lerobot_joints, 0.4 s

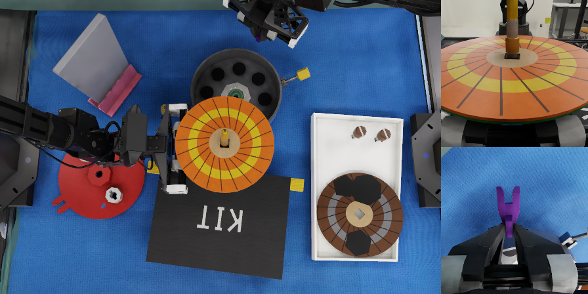R joints -31 26 -3 -2 65 93, 237 -70 91, 2 2 -100, -57 -82 -2, 7. L joints 0 21 51 -1 -78 0, -1 3 137, 1 -100 1, -100 -1 1, 7. Camera -141 -7 792, 21 2 -98, 1 -100 -2
{"right_j1.pos": -30.6, "right_j2.pos": 26.1, "right_j3.pos": -2.7, "right_j4.pos": -1.6, "right_j5.pos": 64.9, "right_j6.pos": 92.6, "right_grip.pos": 10, "left_j1.pos": 0.2, "left_j2.pos": 20.9, "left_j3.pos": 50.6, "left_j4.pos": -0.9, "left_j5.pos": -78.4, "left_j6.pos": 0.2, "left_grip.pos": 10}

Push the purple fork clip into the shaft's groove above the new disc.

{"right_j1.pos": -19.4, "right_j2.pos": 16.1, "right_j3.pos": -4.9, "right_j4.pos": -2.2, "right_j5.pos": 71.7, "right_j6.pos": 85.0, "right_grip.pos": 0, "left_j1.pos": 0.2, "left_j2.pos": 20.9, "left_j3.pos": 50.6, "left_j4.pos": -0.9, "left_j5.pos": -78.4, "left_j6.pos": 0.2, "left_grip.pos": 0}
